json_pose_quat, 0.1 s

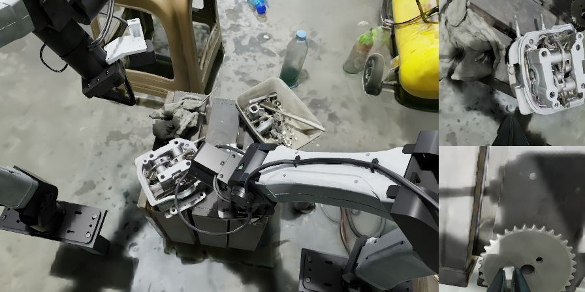R 98 -74 23, 12 4 -99, 25 -97 -1, 6. L 213 166 185, -4 -46 -89, -83 -48 29, 0. Camera -113 -74 720, 44 9 -89, 19 -98 -1
{"right": {"position": [0.098, -0.074, 0.023], "rotation": [0.011, -0.990, -0.128, -0.060], "gripper": 0.006}, "left": {"position": [0.213, 0.166, 0.185], "rotation": [0.217, 0.855, -0.463, 0.092], "gripper": 0.000}}

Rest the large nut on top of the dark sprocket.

{"right": {"position": [0.106, -0.074, 0.025], "rotation": [0.008, -0.989, -0.124, -0.081], "gripper": 0.000}}
